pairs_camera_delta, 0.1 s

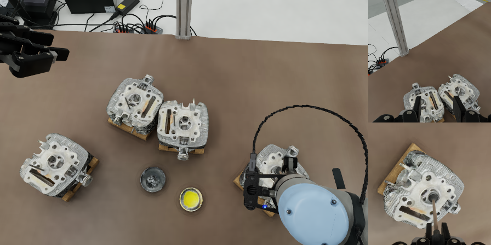R 256 147 600, 30 6 95, 8 -100 4, 15. L -222 -130 403, 47 -18 86, 71 66 -25, 44. Camera 846, 3 -40 -92

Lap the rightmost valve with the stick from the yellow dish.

R: position x=+0 y=+0 z=+0 rotation rx=-8.6 ry=-1.6 rz=-29.0 grip=-15 | L: position x=+0 y=+0 z=+0 rotation rx=-0.1 ry=+0.0 rz=+0.0 grip=-1
